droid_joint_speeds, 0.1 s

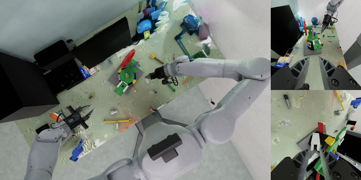R joints -9 -14 -32 -115 -52 -19 1, 320 -126 117, 24 68 -70, -2 72 69, 21. L joints -61 -42 113 -109 -82 -40 -43, 314 233 251, 17 -80 -58, -98 -21 0, 22. Camera 247 5 1154, 4 -2 -100, -50 -87 0

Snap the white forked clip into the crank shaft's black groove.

[-0.65, -0.14, 0.44, -0.07, 0.22, 0.84, -0.89, 1.00, 0.00, 0.00, 0.00, 0.00, 0.00, 0.00, 0.00, 0.72]
